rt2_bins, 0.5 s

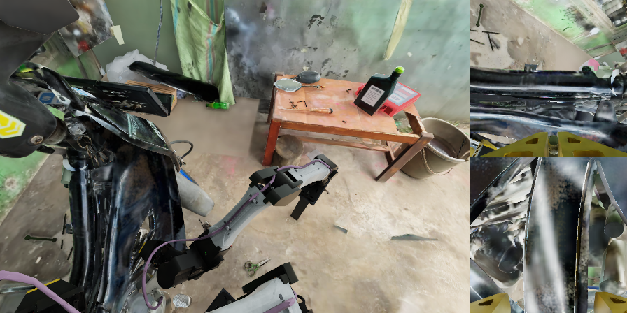R 272 285 433, 86 36 -37, 36 8 93, 45. L 188 388 784, 89 5 -45, 41 -53 74, 5. Camera -28 231 1151, 38 -45 -81, -76 -64 0

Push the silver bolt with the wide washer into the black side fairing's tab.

0 91 97 135 131 137 124 135 128 128 128 128 128 128 255
